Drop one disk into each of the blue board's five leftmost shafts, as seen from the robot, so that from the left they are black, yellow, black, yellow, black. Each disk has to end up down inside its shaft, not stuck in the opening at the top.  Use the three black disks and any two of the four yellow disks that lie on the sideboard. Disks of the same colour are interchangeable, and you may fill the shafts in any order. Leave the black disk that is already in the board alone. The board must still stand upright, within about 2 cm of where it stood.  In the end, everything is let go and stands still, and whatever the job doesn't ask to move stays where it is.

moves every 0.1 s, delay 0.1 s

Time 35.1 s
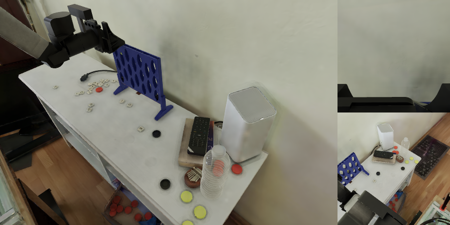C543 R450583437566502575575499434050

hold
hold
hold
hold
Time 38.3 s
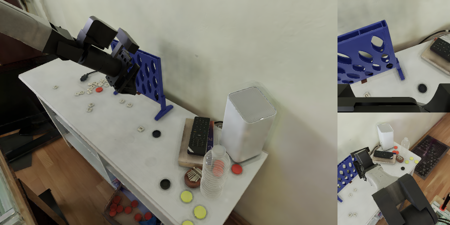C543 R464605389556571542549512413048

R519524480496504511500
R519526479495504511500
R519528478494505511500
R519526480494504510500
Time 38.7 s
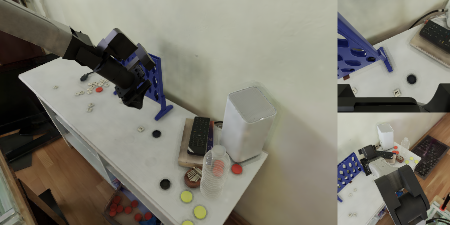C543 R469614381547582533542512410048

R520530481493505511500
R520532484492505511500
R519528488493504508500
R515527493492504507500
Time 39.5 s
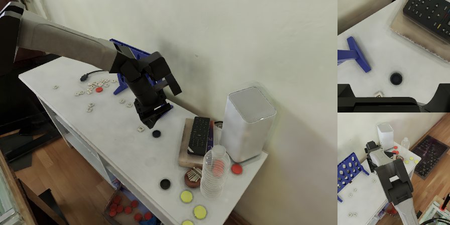C543 R477630374527595516533507406048

R506515501495503502500
R505514503495502501500
R503514503496502501500
R502515503496502502500
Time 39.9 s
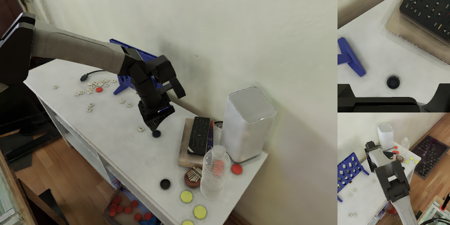C543 R478633374525596512532503405048

R502515503496502502500
R502514503496502501500
R501511502497502501500
R500508502
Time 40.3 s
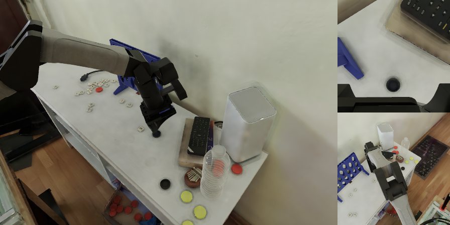C543 R479635374523597509532501405048

R501507502
R501507501
R500507501
R498507501
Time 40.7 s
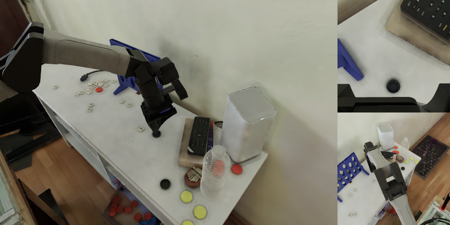C543 R479636375523597508531500405048

R498505501
hold
hold
hold
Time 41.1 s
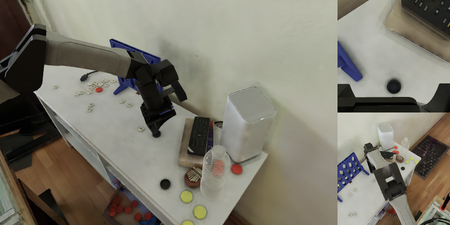C543 R479637375522597507531499405048

hold
R502503500
R504508500
R505513500
R504516499
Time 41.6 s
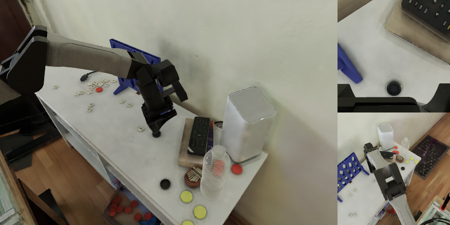C543 R480638375523597507531499405048

R503515498500501500500
R503512498
R505508499
R505507499
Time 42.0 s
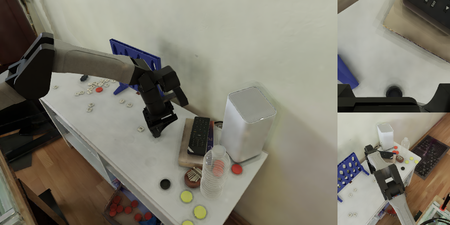C543 R480643375522597506530499405048

R505506499
R505506499
R505504499
R504503499
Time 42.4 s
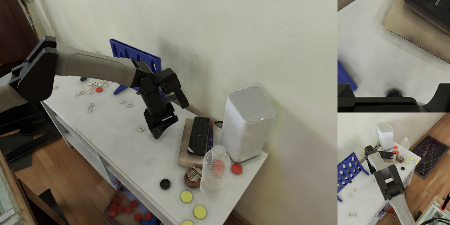C543 R480645376522597506530499405048

R503502499
R503502498
R503502498
R503503498
R504503499
R504503499
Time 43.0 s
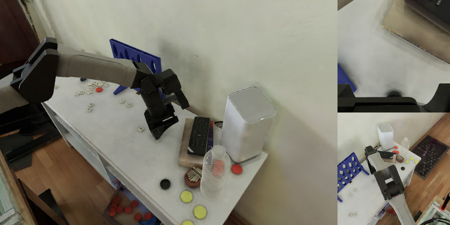C543 R481646376522597506530499405048

R503503499
R502502498
R502502498
R502502498
R502502498
R501502498
R501502499
R500502499
R501502499
R500502499
R500502499
R500502499500500500473
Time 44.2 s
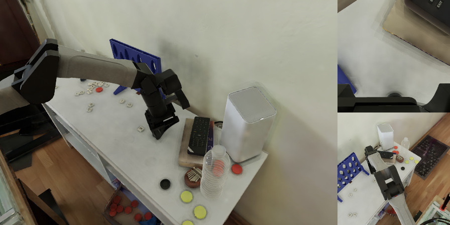C543 R481646376523597507530499405048

R500502499500500500473
R498502497499500501486
R497502497499500502494
R497502497499500502494
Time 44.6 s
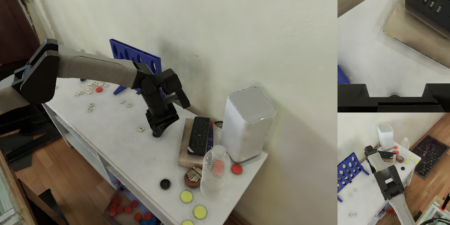C543 R482646377524597508530500405027

R497502497500500502494
R499498498500500501504
R500494499500499500500
R502488500501499499500
R503482501501500498500
R495476499500499500500
R487469498500499501500
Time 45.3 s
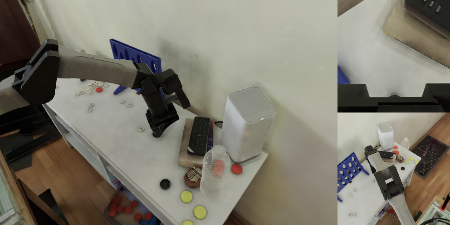C543 R482646376524597507530500405027

R490463497502499499500
R499457500505499495500
R506443505511497488500
R506430507515496484500
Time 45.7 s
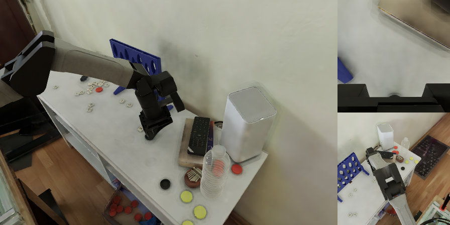C543 R475645373520598506530499405027

R500418515517493481500
R501430517514493485500
R495432521514492485500
R489436528515491482500
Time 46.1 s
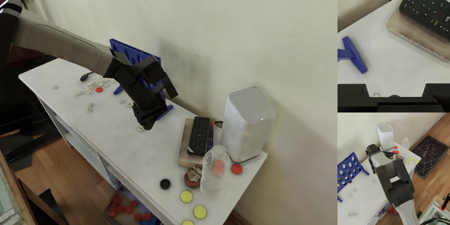C543 R476630374535592518533506406027

R481432532516490481500
R481425542516488479500
R487437536513490484500
R486438536512491484500
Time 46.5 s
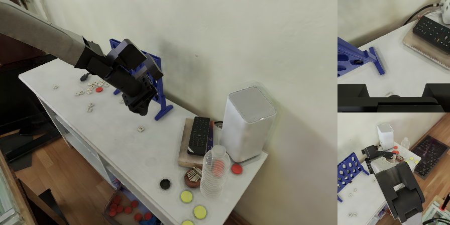C543 R472617381549581531541511409027

R483440536513491482500
R479435539514491479500
R477428545515490478500
R476426545515490478500
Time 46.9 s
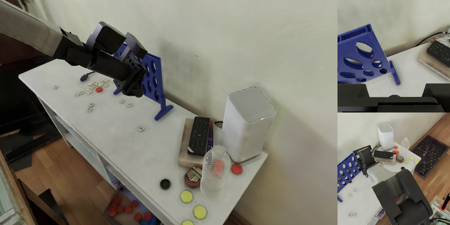C543 R469605391560567544550512414027

R476429541515491478500
R475434538515492478500
R474439537514492479500
R474442536514492480500
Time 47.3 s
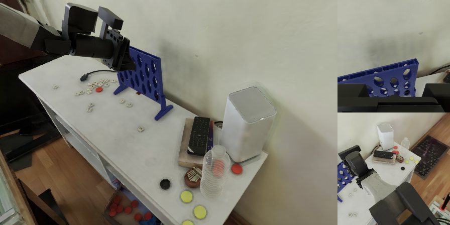C543 R464588405568543559561511422027

R477448537513493480500
R480453537513493480500
R484464526509495485500
R488480526507496486500
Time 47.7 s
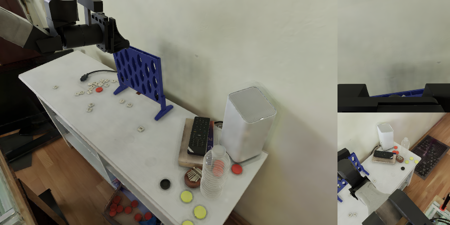C543 R459575419570517569569508428027

R491493528507496486500
R491501524504496489500
R490509522502496491500
R493501519504496489500
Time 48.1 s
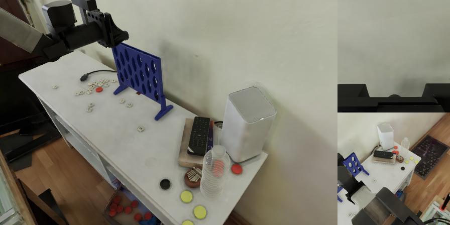C543 R458574427569502573573504431027

R494497517505496489500
R493501513502497493500
R493500509501497496500
R493495507502497497500
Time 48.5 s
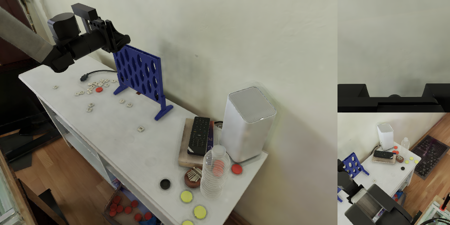C543 R458578430567495574574501433027

R494493507502497497500
R494493506502497497500
R494495506501498497500
R494496505501498497500
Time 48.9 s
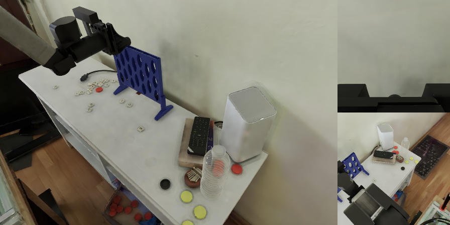C543 R458580430567494574574501433027

R494495505501498497500
R493494505501497498500
R493494505501497498500
R493493505501498498500
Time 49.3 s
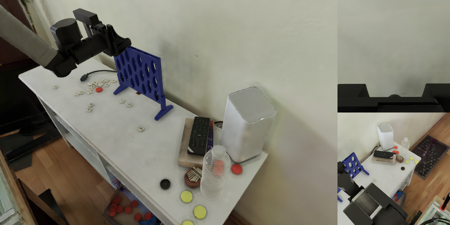C543 R458581431567493574574500433027

R493493505
R493493505
R493493505500497498500
R493493504
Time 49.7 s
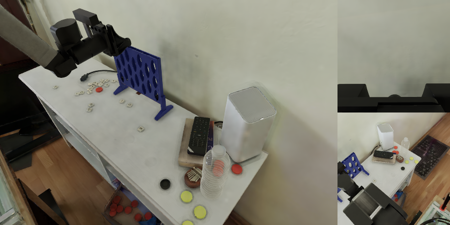C543 R458581431567493574574500433027

R495494503
R496494502
R497494501
R498494500
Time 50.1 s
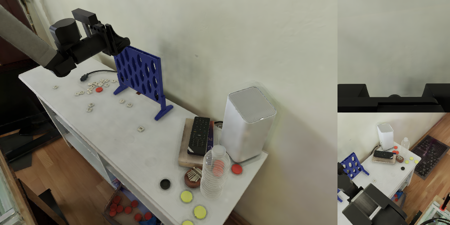C543 R457581432566493575575499434027

R499495500
R500494500
R500494500
R500494499
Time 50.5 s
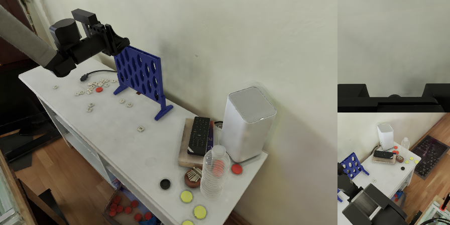C543 R457581432565493575576499434027

R500494499
R500494499
R501494500
R501495500
R501497500
R501498500
hold
